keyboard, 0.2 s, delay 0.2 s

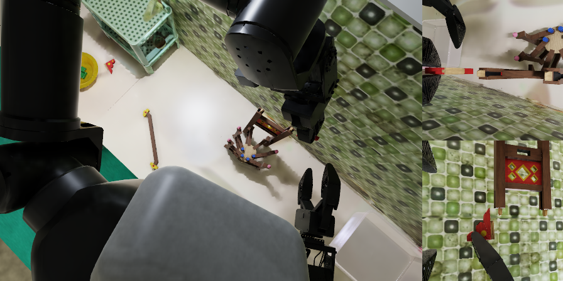R 262 546 28, 20 8 98, 2 -100 8, 92. L 234 506 90, 44 85 -29, 55 1 84, 7. Camera 851, 0 99 15, 100 0 0

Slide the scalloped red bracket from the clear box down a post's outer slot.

L> f1 x7
